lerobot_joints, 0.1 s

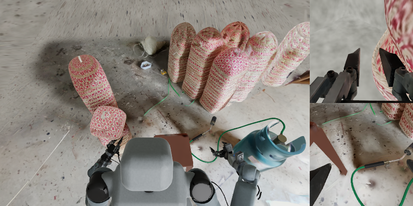R joints -113 62 84 114 25 -24 -57, 295 -449 375, 75 31 -59, 37 -93 -2, 101. L joints 96 -76 -46 -96 130 35 -69, 329 213 434, 69 -57 44, 65 76 -4, 27. Camera -94 -25 1537, 53 0 -85, 0 -100 0
{"right_j1.pos": -113.0, "right_j2.pos": 62.3, "right_j3.pos": 83.6, "right_j4.pos": 113.8, "right_j5.pos": 25.5, "right_j6.pos": -23.8, "right_j7.pos": -56.7, "right_grip.pos": 100, "left_j1.pos": 96.1, "left_j2.pos": -75.9, "left_j3.pos": -46.1, "left_j4.pos": -95.5, "left_j5.pos": 129.5, "left_j6.pos": 34.8, "left_j7.pos": -69.1, "left_grip.pos": 27}

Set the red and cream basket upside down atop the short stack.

{"right_j1.pos": -113.0, "right_j2.pos": 62.3, "right_j3.pos": 83.6, "right_j4.pos": 113.8, "right_j5.pos": 25.5, "right_j6.pos": -23.8, "right_j7.pos": -56.7, "right_grip.pos": 100, "left_j1.pos": 99.4, "left_j2.pos": -76.1, "left_j3.pos": -47.3, "left_j4.pos": -95.3, "left_j5.pos": 128.1, "left_j6.pos": 35.3, "left_j7.pos": -70.6, "left_grip.pos": 27}
